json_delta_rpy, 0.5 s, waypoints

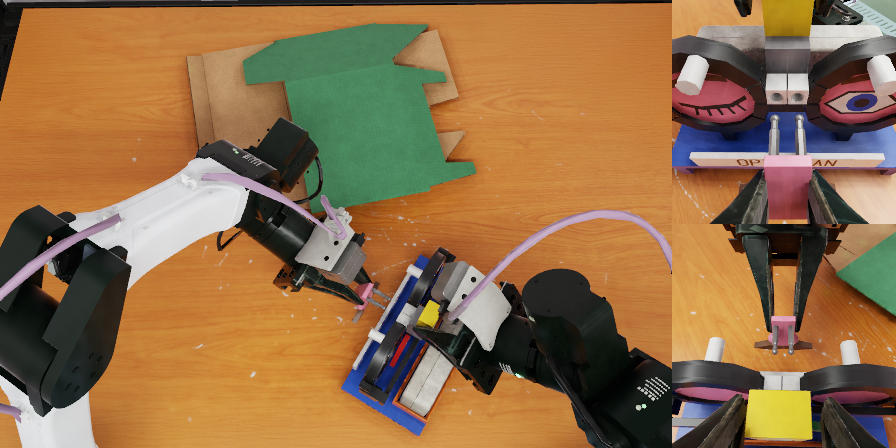R 186 -101 139, 43 69 -57, 85 -53 0, 40. L 233 -20 90, -44 -74 -51, -86 51 0, 19. Camera -7 -6 850, 40 2 -92, 0 -100 -2

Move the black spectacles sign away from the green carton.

{"right": {"position": {"x": -1.6, "y": 1.2, "z": -0.1}, "rotation": {"roll": 0.2, "pitch": 0.2, "yaw": 0.5}, "grip": 0.12}, "left": {"rotation": {"roll": 0.1, "pitch": 0.0, "yaw": 0.0}, "grip": 0.09}}
